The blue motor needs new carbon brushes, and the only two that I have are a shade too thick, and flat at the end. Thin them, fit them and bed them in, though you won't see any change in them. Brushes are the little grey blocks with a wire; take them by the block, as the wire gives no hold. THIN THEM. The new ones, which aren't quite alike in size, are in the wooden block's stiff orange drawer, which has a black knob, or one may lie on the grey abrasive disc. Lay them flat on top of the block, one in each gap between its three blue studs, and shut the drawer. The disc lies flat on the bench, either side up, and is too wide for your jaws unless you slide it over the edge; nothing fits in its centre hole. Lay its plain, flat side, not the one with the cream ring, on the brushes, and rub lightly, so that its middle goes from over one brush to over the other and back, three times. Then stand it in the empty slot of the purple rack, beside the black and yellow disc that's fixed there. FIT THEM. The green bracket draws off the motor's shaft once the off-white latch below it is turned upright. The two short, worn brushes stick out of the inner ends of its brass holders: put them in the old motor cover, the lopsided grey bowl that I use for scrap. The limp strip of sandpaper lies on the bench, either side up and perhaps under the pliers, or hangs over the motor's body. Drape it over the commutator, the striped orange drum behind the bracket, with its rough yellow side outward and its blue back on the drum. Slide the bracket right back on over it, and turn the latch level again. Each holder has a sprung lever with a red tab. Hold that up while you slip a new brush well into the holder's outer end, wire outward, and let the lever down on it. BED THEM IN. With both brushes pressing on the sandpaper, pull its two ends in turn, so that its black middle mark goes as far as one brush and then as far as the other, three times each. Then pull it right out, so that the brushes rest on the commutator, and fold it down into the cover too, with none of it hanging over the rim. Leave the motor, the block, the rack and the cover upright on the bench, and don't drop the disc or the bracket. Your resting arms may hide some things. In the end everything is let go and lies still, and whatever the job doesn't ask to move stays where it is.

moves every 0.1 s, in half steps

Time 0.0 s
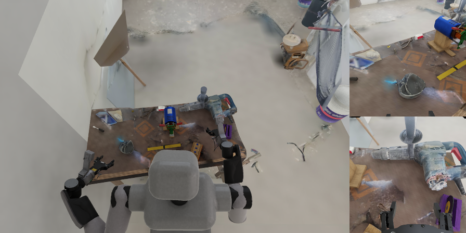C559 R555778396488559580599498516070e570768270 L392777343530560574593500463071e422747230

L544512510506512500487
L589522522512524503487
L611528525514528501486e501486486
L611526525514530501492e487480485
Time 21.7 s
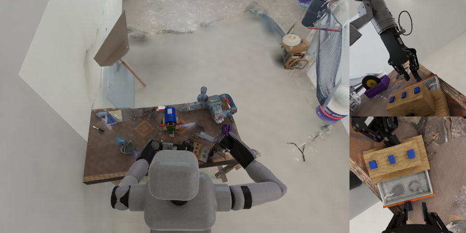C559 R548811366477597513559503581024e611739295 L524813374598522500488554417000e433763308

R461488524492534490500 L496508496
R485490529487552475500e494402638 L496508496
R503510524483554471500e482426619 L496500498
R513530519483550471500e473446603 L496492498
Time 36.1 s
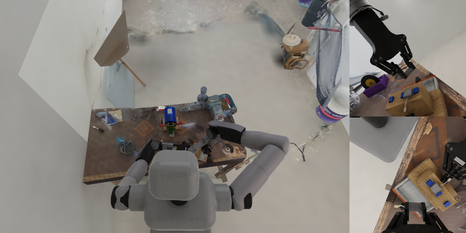C559 R538800364490599493444500583021e604696330 L523813373597524500487553416000e432763307

R477478531502428500500e464490532
R470490537502428500500
R468498543502430498500
R470512537502444498500
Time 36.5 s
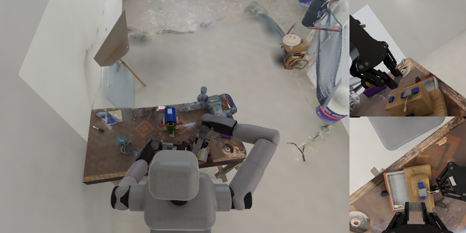C559 R531798372494599490410499544021e595695337 L523813373597524500487553416000e432763307

R477522531502456498500
R489518516500476498500
R498506506
hold
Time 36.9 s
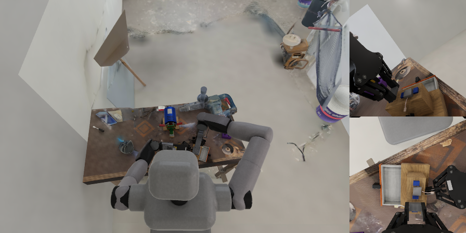C559 R529800374496599489405499530021e590696341 L523813373597524500487553416000e432763307

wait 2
R502508500
R502514502
R502514500
R502514500
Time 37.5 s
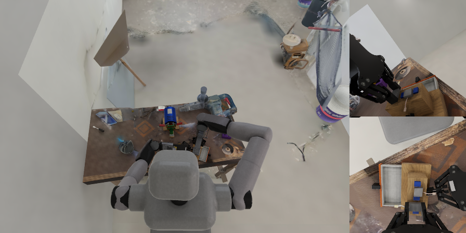C559 R529802375496599490405499530021e589697341 L523813373597524500487553416000e432763307

R500508500
hold
hold
hold
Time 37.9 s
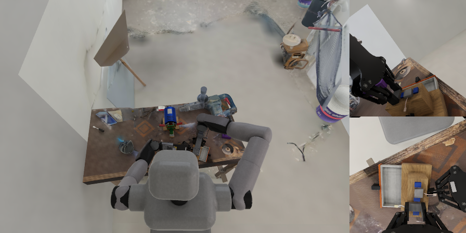C559 R529803374496599489405500530021e589697341 L523813373597524500487553416000e432763307

R500500500500500500514
R500500500500500500509
hold
hold
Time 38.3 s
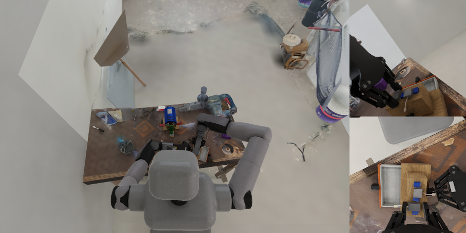C559 R529803375496599490405499530030e589697341 L523813373597524500487553416000e432763307

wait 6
R500488498
R500474498
R510462500504488502495
R524458501508476502495
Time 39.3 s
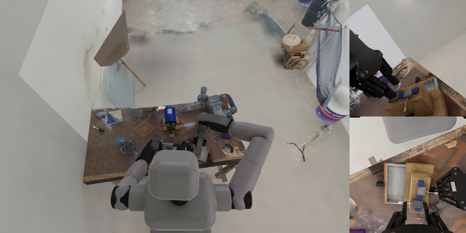C559 R532799374497599490403500524027e592695339 L523813373597524500487553416000e432763307

R542476496514462503494
R552496490516450503494
R557510481512448503494e550492460
R555514481512448505494
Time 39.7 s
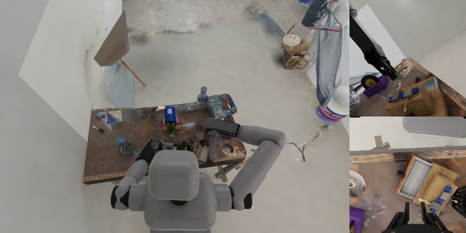C559 R541798372498600499400498492020e600692333 L523813373597524500487553416000e432763307

R553522474510448504494
R549530470508448506494
R546542466506448508494 L504500502
R544548462504450510495 L506500502
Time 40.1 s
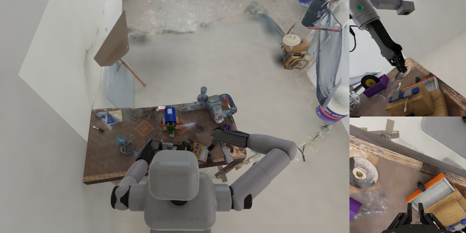C559 R553806368492599506415497447010e610696323 L524813373597524500487553416000e432763307

R532554463500460508495 L504502502
R521556469498470506495 L502504502
R507554484500484504500 L500506502
R500552494 L500506500
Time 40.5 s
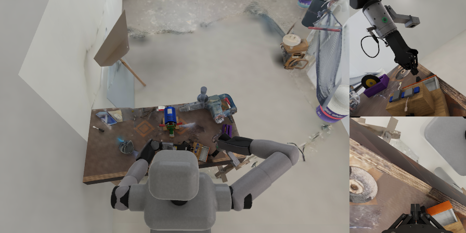C559 R556817363488599505426494433000e612700320 L524813374597523500487553416000e433763308

R496530498 L500504500
R498510498e500514498 L500504500e494496508
R496500502e504510494 L500504498e494496508
R496498502 L498506498
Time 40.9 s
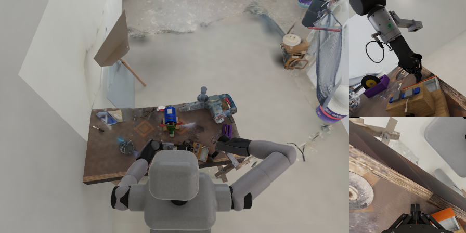C559 R556820362488599504426494433000e611702321 L524813374597523500487553416000e432762309

R498498502 L498504500
R498496504 L498504500
R498496504 L498504500
R498496504 L498504500
R498498504 L498504500
R498498504 L498504500
R498498502 L498504500
R498498502 L498504500
R498498502
R498498502
R498498502
R498498502
R484498507
R469498511
R461498512
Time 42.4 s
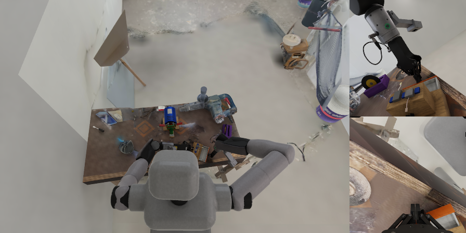C559 R553819364488599504426494433000e610703323 L524813374597523500487553416000e432762309

R459498512
R457498512
R457498512
R457498512
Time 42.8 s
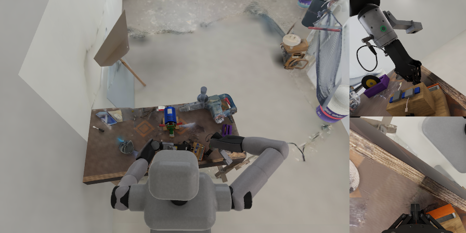C559 R547819366488599504426494433000e606704327 L524813374597523500487553416000e432762309

R457498512
R472498509
R486498503
R492498502
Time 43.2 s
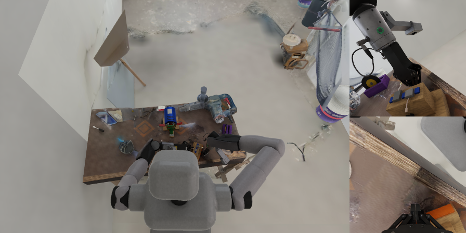C559 R543819367488599504426494433000e604705329 L524813374597523500487553416000e432762309

R492498500
R492498500
R492498502
R492498502
R494498500
R494498500
R492498502
R492498502
R494498500
R494498500
R520488495500502504509
R547478490500504504509
R574476509500516500527
R581480524498526500522
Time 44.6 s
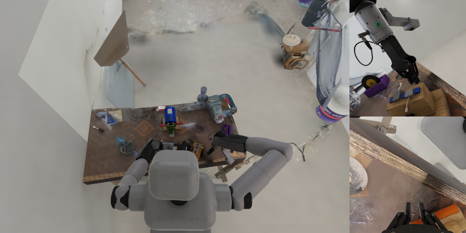C559 R550816367486599504423492436016e609702324 L524813374597523500487553416000e432762309

R582484540502534498536
R584488548504538496525
R580492552504536496523
R578496556506538494511
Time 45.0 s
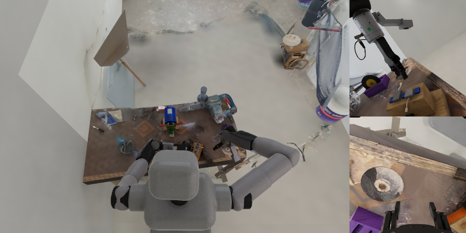C559 R568813377490599510408495460057e613701319 L524813374597523500487553416000e432762309

R575500558508538492506
R573502557508538492500
R554518541506528494500
R533532524504516496500
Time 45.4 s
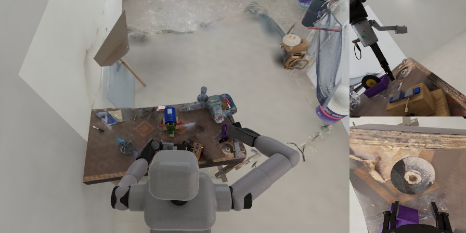C559 R580815388497598517402500482060e613702319 L524813374597523500487553416000e432762309

R514530505500506498500
R506520498
R500512496
R502510496
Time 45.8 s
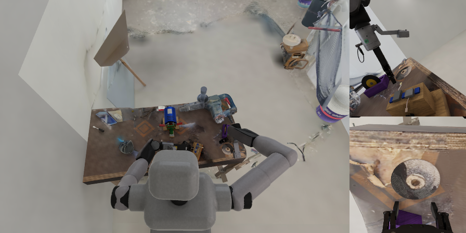C559 R581818388498598517401500484060e612704321 L524813374597523500487553416000e432762309

R502508498
R502508498 Le492496506
R502508498 L498498498e490496506
R502508496 L498496498
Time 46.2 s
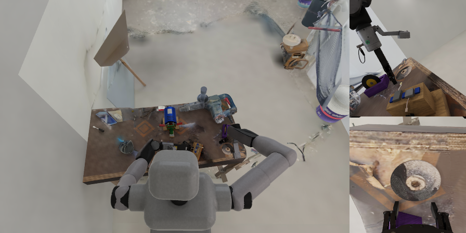C559 R581819388498598517401500484060e611705321 L524813374597523500488553416000e431762309

R502506496 L498494498
R502506498 L500492498
R502506498 L500492498
R502506496 L502492498
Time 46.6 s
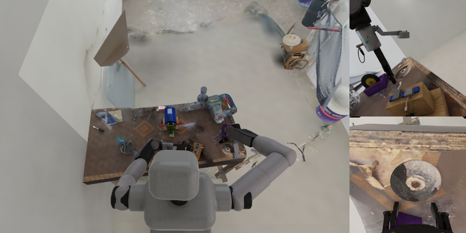C559 R581820389498598517401500484060e611705321 L523813374597524500487553416000e430762309

R502506496 L504492500
R502504496 L504492500
R502504496 L504492500
R502506496 L504492500
R502506496 L504492500
R502504494 L504492500
R502504494 L504494500
R502506494 L502494500
R502506494 L502494500
R502504494 L502496500
R502504494 L502496500
R502506494 L502496502
R502506494 L502496502
R504504494 L502496500
R502504494 L502496500
R502506494 L502496502
R502506494 L502496502
R505506486 L502496502
R505506478 L502496500
R505506472 L502496500
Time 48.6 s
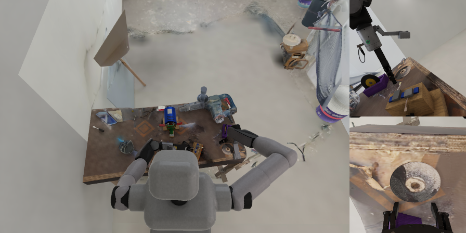C559 R581820388497598518401500484061e612705320 L523813374597524500487553416000e430762309

R507506470 L502496502
R507506470 L502496502
R509506470 L502496502
R509506470 L502496500
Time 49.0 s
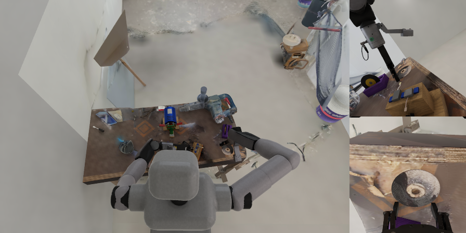C559 R581820384497598518401500484061e614704318 L523813374597524500487553416000e430762309

R507506468 L502496500
R507506468 L502496502
R507506468 L502496502
R507506470
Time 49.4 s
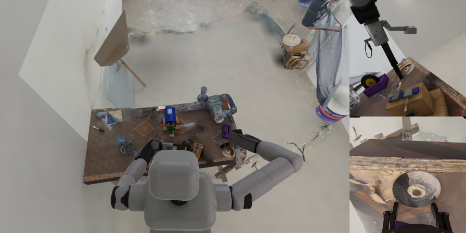C559 R582820380497598518401500484061e616704314 L523813374597524500487553416000e430762309

R507506468
R509506468
R509506468
R507506470
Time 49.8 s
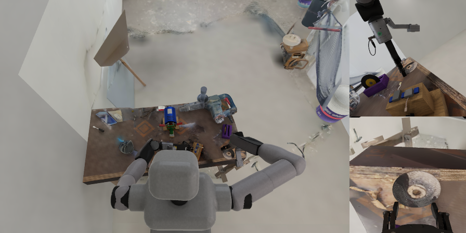C559 R583820376497598518401500484061e617703312 L523813374597524500487553416000e430762309

R507506470
R507504470
R507504470
R507504472
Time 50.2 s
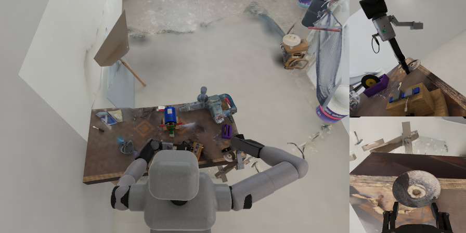C559 R583820372497598518401500484061e619703309 L523813374597524500487553416000e430762309

R507502474
R507502480
R504502490
R502502494
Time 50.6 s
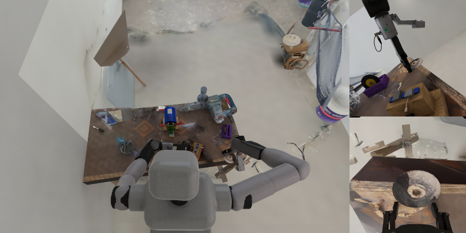C559 R584820369497598518401500484061e620703307 L523813374597524500487553416000e430762309

R502502494
R502502494
R502502494
R502502494
R502502496
R502502498
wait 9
R499494512
R495488526
R497458526502502504500
R497428522504502510500
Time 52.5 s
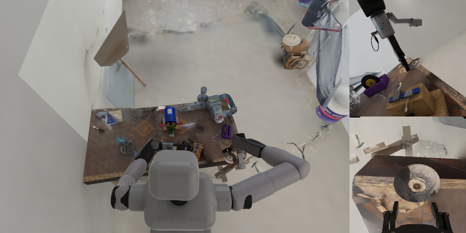C559 R584816371497599515401499484061e620702304 L523813374597524500487553416000e430762309

R515440483512512537495
R531464443519520561495
R552490422515528567494
R547500430513532567494
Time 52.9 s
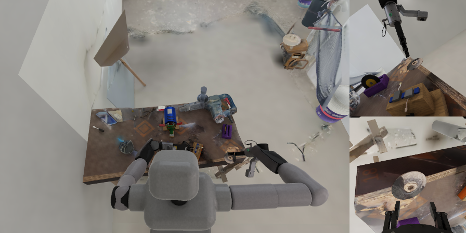C559 R588808361458586529410457494054e626700283 L523813374597524500487553416000e430762309

R539508444513534563494
R532516449511536561494
R520522457511536561494
R516532463511536557494
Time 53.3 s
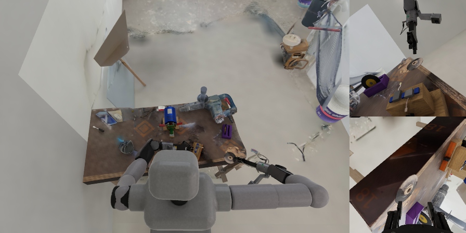C559 R593808354435553554441419508046e625703283 L523813374597524500487553416000e430762309

R504538466509536556494
R492546464509534556494e469616557
R482552465509534556494e468644458
R487548471513544563494e451670354
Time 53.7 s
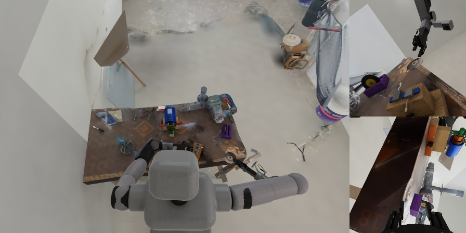C559 R592813351433528569471405510039e621718294 L523813374597524500487553416000e430762309

R501532478512538549500e458632364
R523522475508536534500e467596380
R546518468503534522500e476562403
R548514468500526510500e485532431
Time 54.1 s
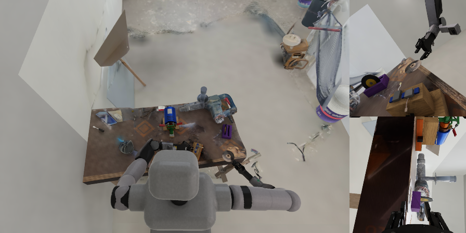C559 R589816351438511578492401508035e617733281 L523813374597524500487553416000e430762309

R525510479500512502500
R504500500
R500496504
R500494504
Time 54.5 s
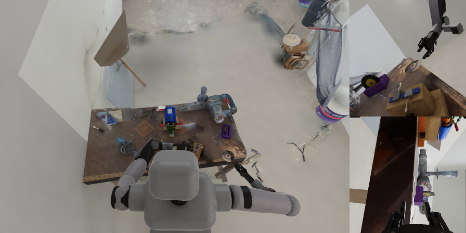C559 R593818348442511581493401509035e616735276 L523813374597524500487553416000e430762309

R500494504
R498494506
R498494506
R500496506
R500496506
R500494506
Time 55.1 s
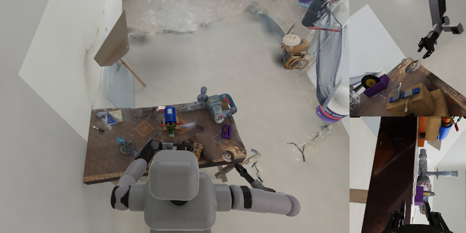C559 R593818348442511581493401509035e616735276 L523813374597524500487553416000e430762309

R500494506
R500494506
R483498515502500500494
R467500523502500500494
R463498528504500500488
R465498528504500500488
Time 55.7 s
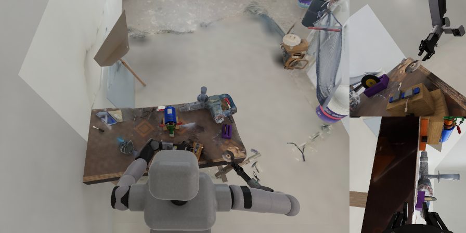C559 R588819350441512580493401509026e616735277 L523813374597524500487553416000e430762309

R475498527504500500491
R483494525e494510492
R487494523e494508490
R491496522
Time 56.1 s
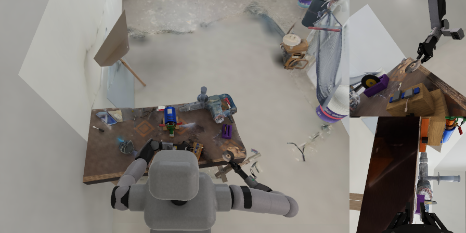C559 R584820354441511580492401509018e614737276 L523813374597524500487553416000e430762309

R491498512502502502494
R496494510502500500494
R500494508502500500492
R500494508502500500493
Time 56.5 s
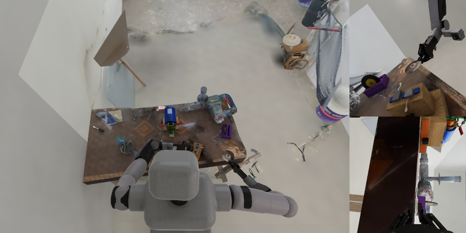C559 R583820355441511580493401509007e614737276 L523813374597524500487553416000e430762309

R500494508502502500495
R502494506
R502494506
R502494506
R502494506
R502496506
R502496506
R502494506
R502494506
R502496506
R502496506
R502494506
R502494506
R502496506
R502496506
R502496506
R502496506
R502496506
R502494498
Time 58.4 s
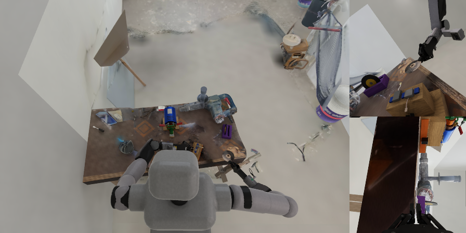C559 R583820355442511580493401509003e614737276 L523813374597524500487553416000e430762309

R502494492
R503496484
R505498484
R502498492502500500524
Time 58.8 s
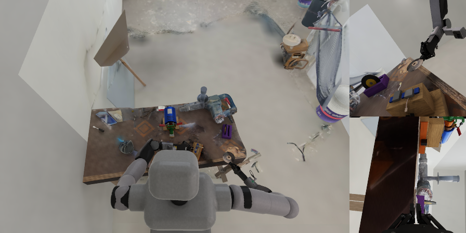C559 R584819352442511581493401508006e615737275 L523813374597524500487553416000e430762309

R500498498500500500524
R500496502500500500516
hold
hold
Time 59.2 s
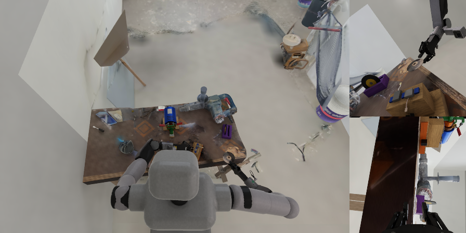C559 R584819352442511580493401509025e615736275 L523813374597524500487553416000e430762309

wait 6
R504498506
R505496512
R507496516
R507494516
R507494516
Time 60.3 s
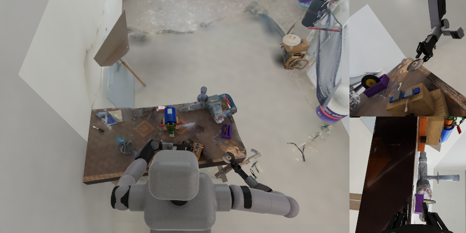C559 R585818354442511580493401509025e615736276 L523813374597524500487553416000e430762309

R507494516
R506496510502500500475e496506492
R504500504502500500475e496506490
R502500502500502500487
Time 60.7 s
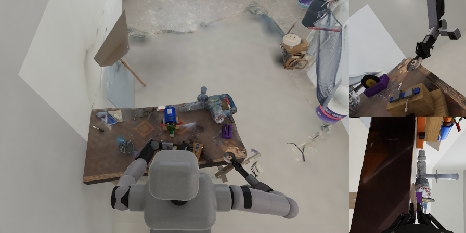C559 R586817357442510581493401507004e614737275 L523813374597524500487553416000e430762309

R498502498
R498502496
R498502496
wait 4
R498474500
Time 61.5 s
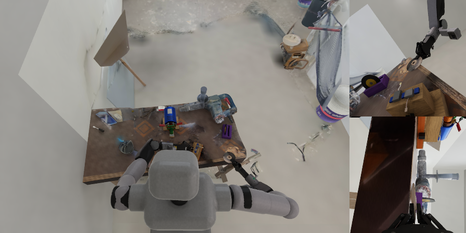C559 R585817356442511581493401508004e615735275 L523813374597524500487553416000e430762309

R496444500
R474432507504492502498
R449438512506484504498
R427448519508482506498
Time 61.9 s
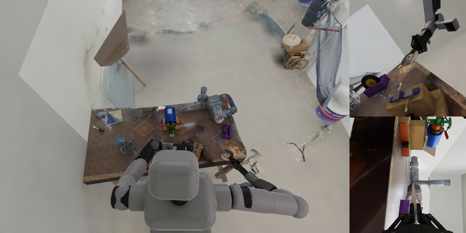C559 R578806357436508577494400506004e620727275 L523813374597524500487553416000e430762309

R421454526510482508498
R415458528510482508498
R413460528508482506498
R411464526508482506498e490522502
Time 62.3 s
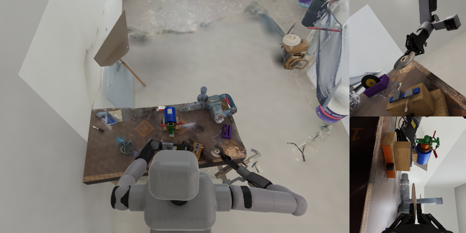C559 R561799362426502567498400501004e619729277 L523813374597524500487553416000e430762309

R411466526508484506498e486528501
R411472524504486506498
R409476522502484504498
R407480522502486502498
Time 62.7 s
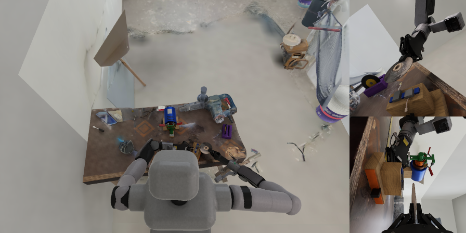C559 R545795365420500560500400499004e617733278 L523813374597524500487553416000e430762309

R407486520500488500498
R433506513500492500498
R464524508
R486524505
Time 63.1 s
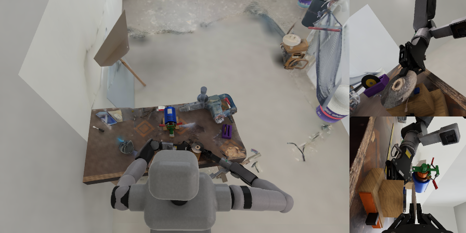C559 R531798368417501555499400500004e613740281 L523813374597524500487553416000e430762309

R494506504
R500496504
hold
hold
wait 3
